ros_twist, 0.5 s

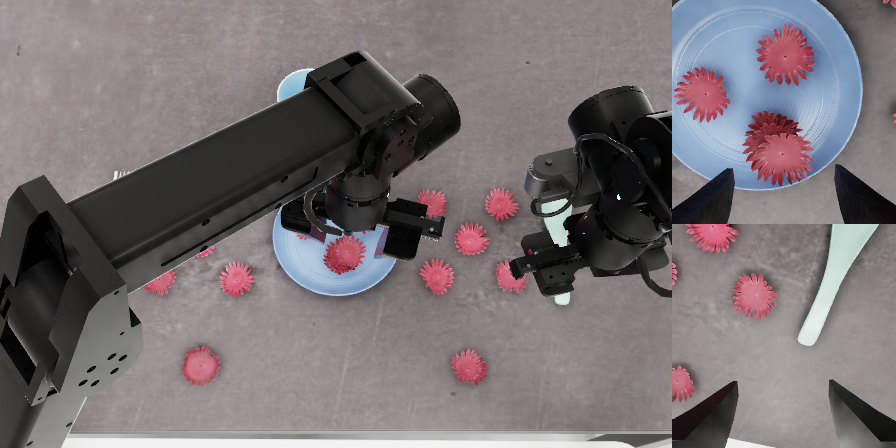R 232 -248 95, -1 0 -100, 26 -97 0, 52. L 274 -24 73, -1 0 -100, -25 -97 0, 57. Camera -5 6 730, 42 -2 -91, 0 -100 2

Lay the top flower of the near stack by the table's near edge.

right_twist: {linear: {x: 0.000, y: 0.000, z: 0.000}, angular: {x: 0.00, y: 0.00, z: 0.00}}
right_gripper: {position: 0.053}
left_twist: {linear: {x: 0.002, y: 0.005, z: -0.032}, angular: {x: 0.00, y: 0.00, z: 0.00}}
left_gripper: {position: 0.058}
